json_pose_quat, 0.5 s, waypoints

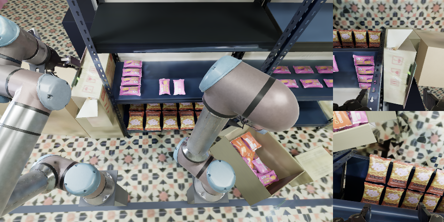R 470 -390 590, 35 16 -92, -25 97 7, 76. L 374 336 993, 50 1 -87, -3 100 -1, 88. Camera -147 -35 1507, 53 -3 -85, -3 -100 2
{"right": {"position": [0.470, -0.390, 0.590], "rotation": [0.187, -0.118, 0.974, 0.058], "gripper": 0.076}, "left": {"position": [0.374, 0.336, 0.993], "rotation": [0.259, -0.013, 0.966, 0.001], "gripper": 0.088}}

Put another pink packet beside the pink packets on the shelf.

{"right": {"position": [0.388, -0.572, 0.458], "rotation": [0.136, -0.160, 0.975, 0.078]}}
